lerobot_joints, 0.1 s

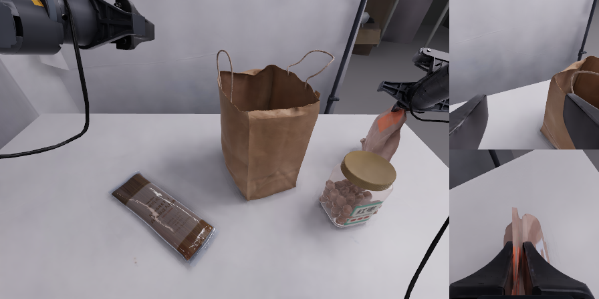R joints 0 113 -90 2 34 13, 511 -431 170, 62 -14 -77, -41 -89 -17, 6. L joints -26 73 -75 5 27 -8, 373 157 394, 87 -34 -35, -36 -93 1, 61. Camera 10 0 479, 74 3 -67, 3 -100 -2
{"right_j1.pos": 0.0, "right_j2.pos": 113.3, "right_j3.pos": -89.6, "right_j4.pos": 2.1, "right_j5.pos": 34.1, "right_j6.pos": 12.6, "right_grip.pos": 6, "left_j1.pos": -25.5, "left_j2.pos": 73.2, "left_j3.pos": -74.9, "left_j4.pos": 5.2, "left_j5.pos": 27.1, "left_j6.pos": -8.0, "left_grip.pos": 61}

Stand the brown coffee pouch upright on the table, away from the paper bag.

{"right_j1.pos": -0.8, "right_j2.pos": 114.3, "right_j3.pos": -87.5, "right_j4.pos": 1.4, "right_j5.pos": 31.4, "right_j6.pos": 12.3, "right_grip.pos": 0, "left_j1.pos": -25.5, "left_j2.pos": 73.2, "left_j3.pos": -74.9, "left_j4.pos": 5.2, "left_j5.pos": 27.1, "left_j6.pos": -8.0, "left_grip.pos": 62}
